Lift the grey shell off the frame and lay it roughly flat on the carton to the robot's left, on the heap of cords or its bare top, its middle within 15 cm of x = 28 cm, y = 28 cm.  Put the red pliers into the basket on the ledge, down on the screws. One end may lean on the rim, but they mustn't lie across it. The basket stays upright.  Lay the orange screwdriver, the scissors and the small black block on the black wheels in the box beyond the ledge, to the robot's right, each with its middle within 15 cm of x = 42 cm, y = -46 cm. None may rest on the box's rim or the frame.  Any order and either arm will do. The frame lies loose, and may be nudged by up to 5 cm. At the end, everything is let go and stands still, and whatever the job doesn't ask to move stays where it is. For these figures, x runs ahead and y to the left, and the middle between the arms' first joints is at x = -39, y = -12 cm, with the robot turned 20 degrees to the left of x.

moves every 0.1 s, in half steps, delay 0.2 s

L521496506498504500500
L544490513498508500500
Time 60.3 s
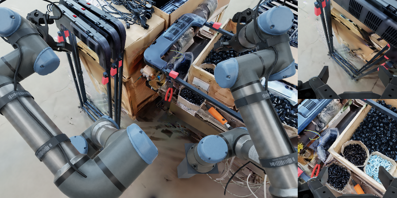C561 R586648394499586551600501500087 L402648391497586550600503501087

L588480527494514499500
L616476534492518498500
L644470544490524498500
L648470545492524498500
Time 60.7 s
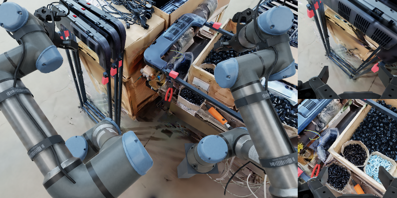C561 R586648394499586551600501500087 L412646393500588548600503495087

L653474550492524498500
L651480553492522500500
L651490562494522501500
L648496565494520501500
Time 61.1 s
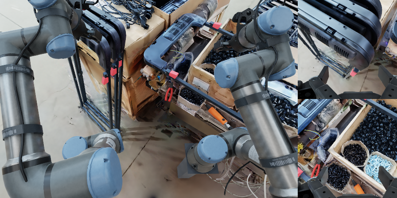C561 R586648394499586551600501500087 L435641400507590544598501482087

L645508571496518499500
L642512576496516499500
L639520582498514500500
L639522584498512500500
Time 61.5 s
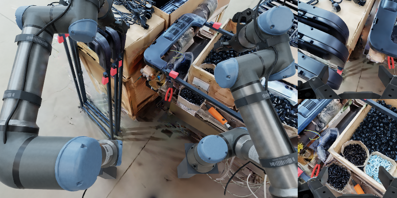C561 R586648394499586551600501500087 L465641413513592538595500468087

L637526583500512500500
L637528583500512500500
L636530585500514502500
L636532587498514502500
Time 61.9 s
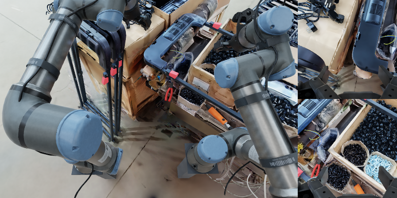C561 R586648394499586551600501500087 L490645428516592536592500461087

L627546592498516502500
L618558594496516501500
L600578594496518501500
L587588596495520503500
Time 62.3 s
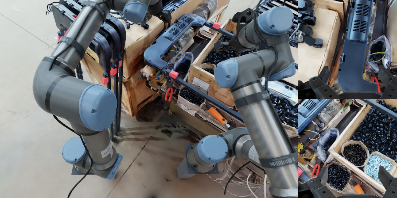C561 R586648394499586551600501500087 L513651444518592534588500453087

L567590584495518503500
L559580576495516503500
L541560553496512501500
L531546543498510502500
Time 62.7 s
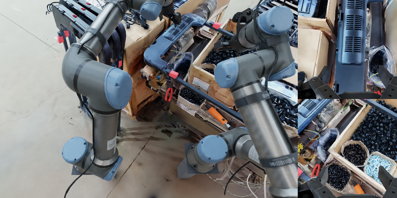C561 R586648394499586551600501500087 L528666460520593529582500443087

L515524519
L508512510
hold
hold
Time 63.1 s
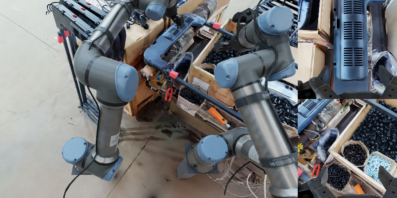C561 R586648394499586551600501500087 L532673467521594527579500439087

hold
L504522501500500500493
L507544503500502500493
L511568506500502500493
L513574509
L513564509
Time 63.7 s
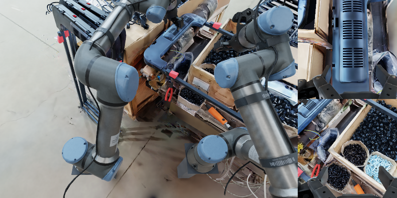C561 R586648394499586551600501500087 L533677468521594527579500439080

L511548508
L505526507498500500490
L502516502498500500490
L500506500498500500460
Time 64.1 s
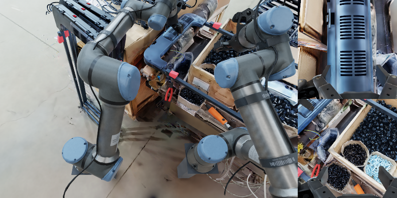C561 R586648394499586551600501500087 L535687469521594527579500438080

L500502500500500500460
L500500502500500500460
L498500500500500500460
L498484500500500500460
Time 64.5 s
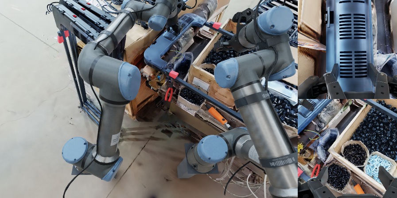C561 R586648394499586551600501500087 L536689469521594526579500438056

L498468500500500500460
L500450502
L500444502
L500452502
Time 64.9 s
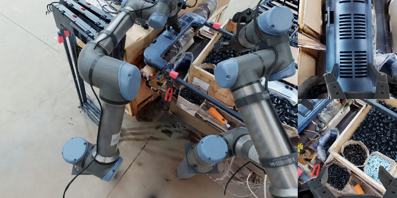C561 R586648394499586551600501500087 L536686469521594526578499438056

L500464500
L500480500
L500490500
hold
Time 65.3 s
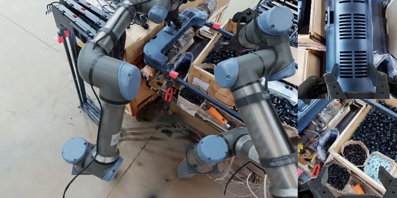C561 R586648394499586551600501500087 L536678469521594526578500438056

hold
R510490512504506499500 L493474497502498498490
R518478522511510498500 L487452491507496495490
R540450546523524496500 L472406485512492492490
R556428560531532496500 L463380479516490489490
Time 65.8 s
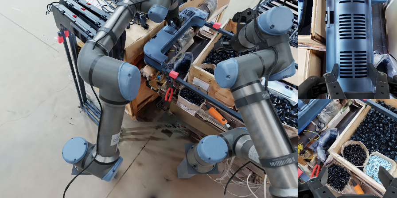C561 R586647395500586552600501498087 L535676469521594527579500438056

R576404572541542498500 L439372490514474489490
R585394569545546498500 L424386502513460486490
R592384560549550499500 L414420522509448487490
R592380550549550501500 L415446527506446489490
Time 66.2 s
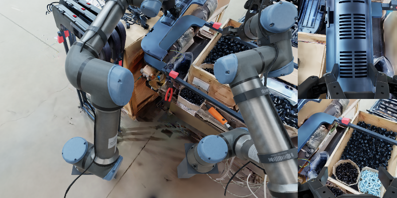C561 R597634405514573566598501478087 L527657467524590537585499447056

R595376535550550504500 L418470533502444492490
R597374523552550506500 L418476533502444492490
R599374505555552509500 L418478535500446492490
R599376494555552511500 L414484534500446490490
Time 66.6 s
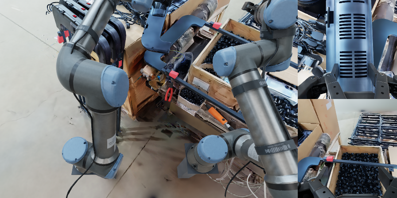C561 R613613413536551578586513451087 L513648472515587546597495478056

R599380474559554513500 L410482534500444490490
R601382462561554514500 L408490533500444492490
R599390440564556516500 L402490532499444494490
R597396429566556517500 L396496531499444494490
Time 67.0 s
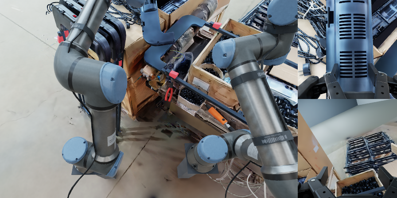C561 R631591411560526576565539435087 L497645478504587550599489512056

R591410407570556519500 L389500528497444493490
R589422397572558520500 L383504526497444493490
R580444379573558522500 L379508526497444493490
R573458372575558523500 L375510525497444493490
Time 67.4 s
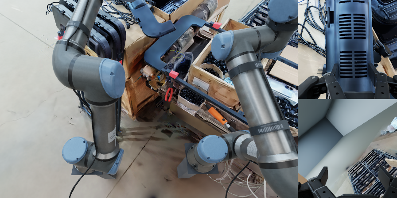C561 R648573398582506557537572441087 L479644483490587547588485545056

R559484363575556523500 L394534520489452496490
R551498361575556524500 L413558516482460499490
R535526362575556524500 L452582507477476504490
R524540364577558525500 L473586501477486506490
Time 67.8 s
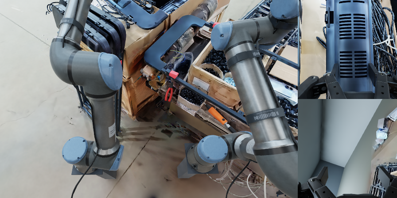C561 R661566374597499525508596473087 L458648487479590538568486572056

R506568371577558525500 L495580495481496504490
R497582379576558527500 L501572494485498501490
R480602394574556526500 L503558493492500500490
R467612404574558526500 L505550495
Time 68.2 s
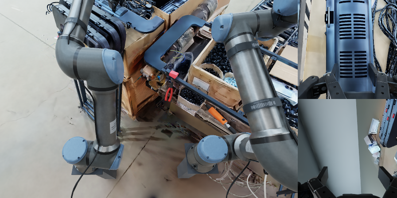C561 R665574350599511491491597521087 L453663487474593524562497579056

R451626425572558528500 L503530496498500502520
R444634440570558528500 L502510498500500502520
R433638465568556529500 L500500498500500502520
R426638480564554528500 L502502500500500500513
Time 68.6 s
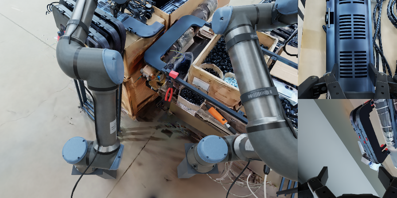C561 R660592335589533470491579561087 L454671486473594521562500579056

R418634503561552532500
R413632516557552531500
R408624535555550533500
R405618547553548533500
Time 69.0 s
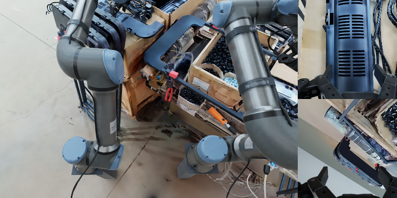C561 R645620331565566463507544590087 L454670486473594521562500579076

R402608565550546536500
R403600573548544538500
R400588587543542539500
R401578591542540538500
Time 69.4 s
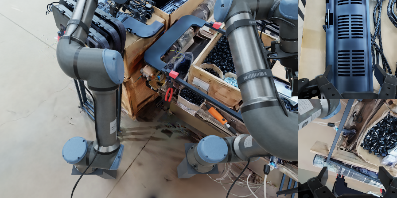C561 R628641339538588473529517594087 L454671486473594521562500579076

R409560591536534535500
R421548585532530533500
R440532568524522525500
R453522554519518520500
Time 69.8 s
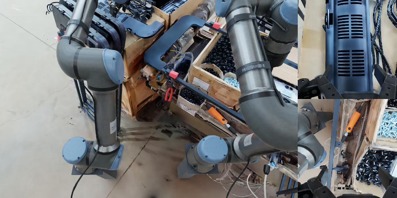C561 R611654355512599490548503587087 L454671486473594521562500579076

R476510530508508510500
R489504514503504505500
hold
hold
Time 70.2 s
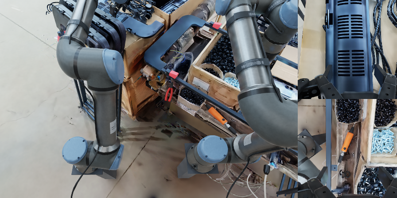C561 R603658364500600500556500583087 L454671486473594521562500579076

hold
hold
hold
hold
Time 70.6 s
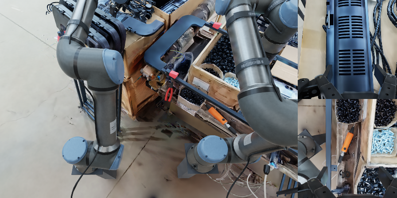C561 R603658364500600500556500583087 L454671486473594521562500579076

L500488500502500498500
L502476498
L505458495507500495500
L503444493507502495500
L509408483514502490500
L511378476516504489500
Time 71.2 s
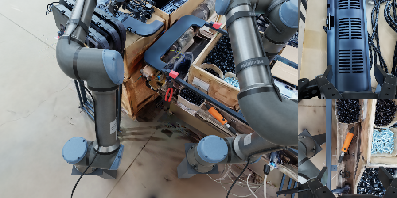C561 R603658364500600500557500582087 L455666486474594523562498579076

L516356450519504485482
L517360432519504483482
L518396394514502480484
L521430370510500478500
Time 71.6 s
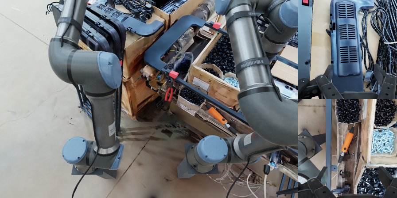C561 R603658364500600500557500582087 L457646480482593532563486576067

L519478347505492474500
L519500345503486474500
L520522343501478472500
L524526344502474470500
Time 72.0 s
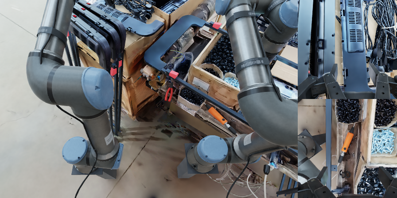C561 R603658364500600500557500582087 L461636457494593537559473576058

L525532346500462465500
L527538346499454461500
L532546353498440457500
L538554357499432453500
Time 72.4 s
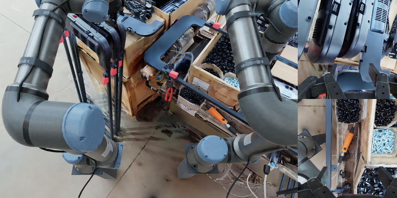C561 R603658364500600500557500582087 L465641429505593538537463585058

L546564376497424451500
L551572394499422451500
L561588424501424451500
L568600444505428452500
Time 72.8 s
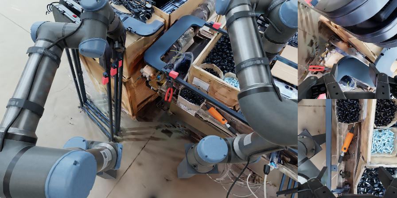C561 R603658364500600500557500582087 L471650407514590540494460592058

L580616464511438455500
L586622474517444456500
L594624479518452459500
L592624477518456457500
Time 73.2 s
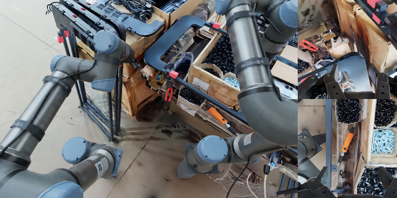C561 R603658364500600500557500582087 L485670396521582553440469573058

L589620472517460456500
L581618469515462454500
L578616474513464454500
L577616482511466453500
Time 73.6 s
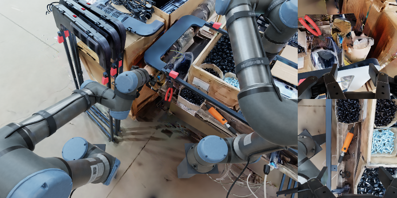C561 R603658364500600500557500582087 L501692392525569568415482550058

L581618501514472460500
L584620516515478466500
L575612524516486479500
L563602522515492487500
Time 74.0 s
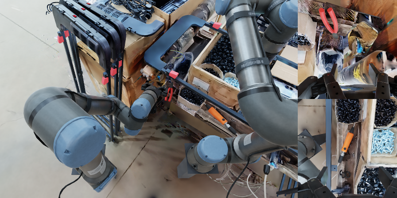C561 R603658364500600500557500582087 L516712390528556578405503531058

L542578514511496494500
L531564510509498496500
L512532502
L506516501
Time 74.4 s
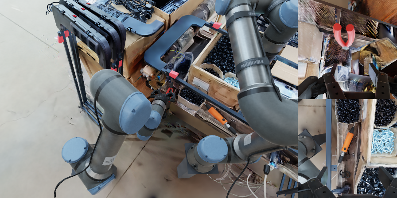C561 R603658364500600500557500582087 L526730394528546584404509527058

hold
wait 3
L506514501501498504500
L513528505505496507500
L519544508508496510500
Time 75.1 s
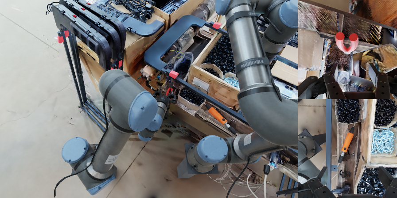C561 R603658364500600500557500582087 L528733394528545585404509526058

L521546508508498510500
L517542507506500509500
L515532505505500507500
L507518503504500503496
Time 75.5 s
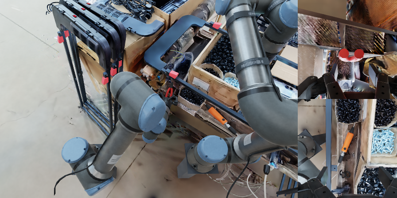C561 R603658364500600500557500582087 L531740395524543587403503525058

L504508503
L500500502500500500460
L500500502500500500460
L500500500500500500460
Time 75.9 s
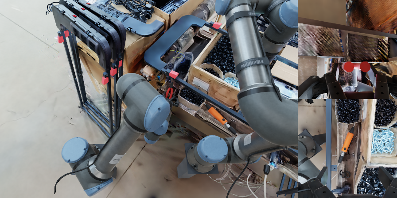C561 R603658364500600500557500582087 L532743396523541588403500525054

L500498500500500500460
L493490484496502499460
L486480467493502497460
L483472460491502494490
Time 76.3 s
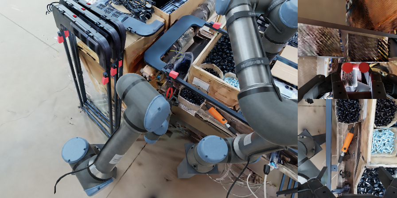C561 R603658364500600500557500582087 L532743396523542588403500525041

L486476465493502495490
L494486480
L498494489
hold
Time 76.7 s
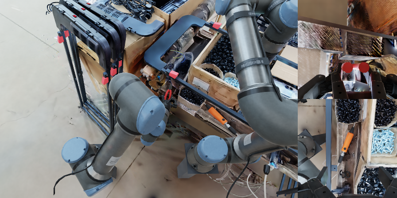C561 R603658364500600500557500582087 L529739390525545586404504526041

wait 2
L503482494498510500490
L506464489498520502490
L514438480496538501490
L519428477498548502490
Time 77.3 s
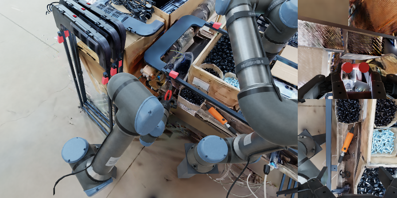C561 R603658364500600500557500582087 L529739389526546585404504527041

L534428482496558501490
L545440488497560504490
L563460500495562505490
L569474503497564507490
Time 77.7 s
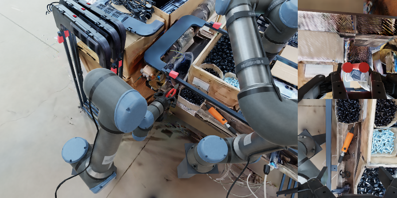C561 R603658364500600500557500582087 L534726385551548571418504556041

L575490512497562506490
L573496512497560504490
L564506514498550500490
L555510511498544498490
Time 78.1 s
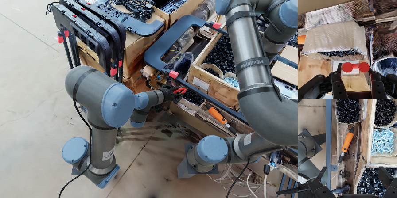C561 R603658364500600500557500582087 L547721386572552545445503584041

L545520509499536496490
L539524508499532496490
L533532506501526496490
L529536506501524496490
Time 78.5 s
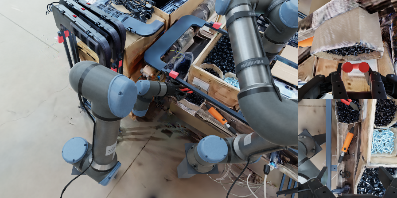C561 R603658364500600500557500582087 L557723387583551524470505595041

L524534503501520494490
L520532502499518494490
L512520502501510496514
L506510503500504500512
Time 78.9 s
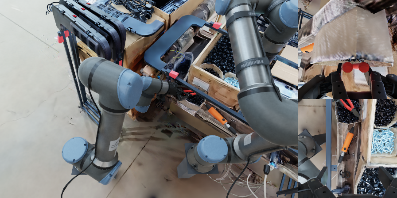C561 R603658364500600500557500582087 L562729388587548512484505599041

L500502500500500500512
L500502500500500500506
hold
hold
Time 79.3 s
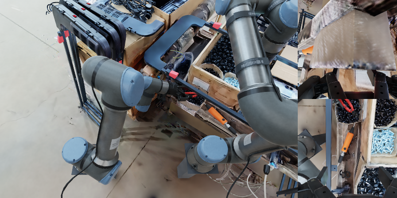C561 R603658364500600500557500582087 L563731388587548509487505599053

hold
hold
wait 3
R501514496499484504472 L476488495
R501526494497470506472 L454476493
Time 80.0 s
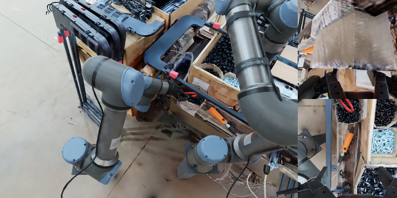C561 R603658364500600500557500582087 L563731388588548509487505599053

R504550491496444511473 L423456475496498499500
R504564489495430515489 L409448462492496498500
R505576485496416520500 L399446444494496499500
R505576485496414522500 L400450438
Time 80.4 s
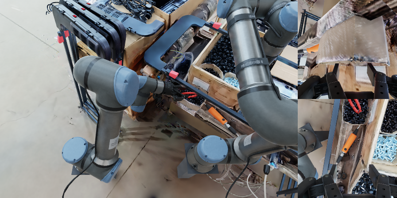C561 R604663363496600498537504593059 L554726386587548509487506599053

R505576485498414522500 L403456431502502500500
R505578485499414524500 L404458429504502501500
R503578484503414525500 L415464435
R505578485505414525500 L423466443504502501500
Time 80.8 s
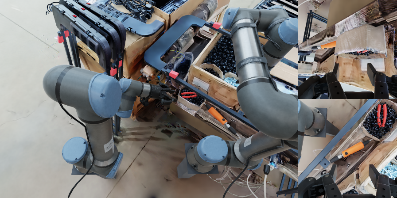C561 R605677360486599490483507598059 L536718374587548509486508599053

R505576485507416528500 L445476459
R505576483509418528500 L459482470
R503572484511422529500 L481492484
R501570484513424527500 L491494492
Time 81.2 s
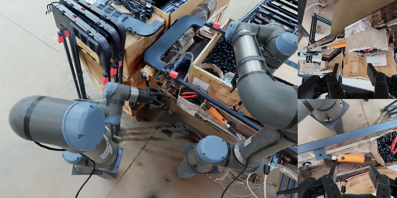C561 R606691357477596484435497576059 L523713365587548508487506599053

R501566486513428527500
R501566486513430527500
R499564485515434527500
R499566485517434526500
